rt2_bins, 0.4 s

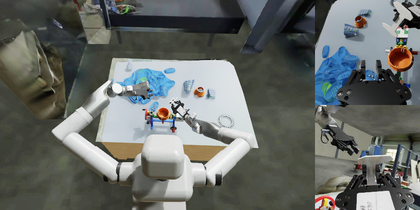R 453 -72 319, 48 70 53, 71 -66 24, 15. L 499 73 361, 35 -78 -52, -93 -21 -32, 21. Camera -122 19 1243, 51 1 -86, 3 -100 1

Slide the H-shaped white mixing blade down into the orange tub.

0 141 142 136 172 165 123 255 128 128 128 128 128 128 183
